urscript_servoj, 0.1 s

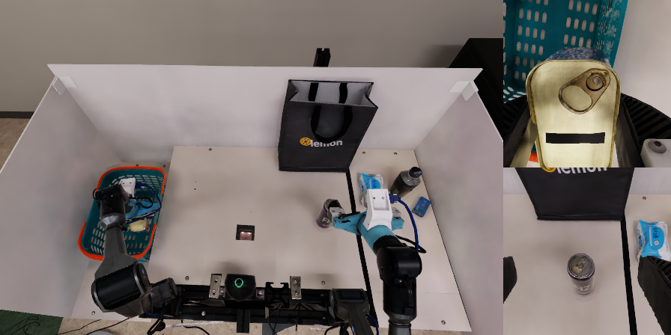R joints 0 42 -67 1 70 0, 210 -277 487, 77 4 -63, 4 -100 -1, 92. L joints 24 77 -59 0 65 15, 243 402 279, 17 8 -98, 18 -98 -5, 52. Camera -114 -15 1198, 52 3 -85, 3 -100 -1
servoj([0.0005, 0.7244, -1.1752, 0.0242, 1.2130, 0.0072]) # right
rq_move(0) # right
servoj([0.4252, 1.3467, -1.0227, -0.0041, 1.1312, 0.2629]) # left
rq_move(112) # left

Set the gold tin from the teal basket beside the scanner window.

servoj([0.1492, 1.2408, -0.9450, -0.0256, 1.1480, -0.1184]) # left
rq_move(225) # left
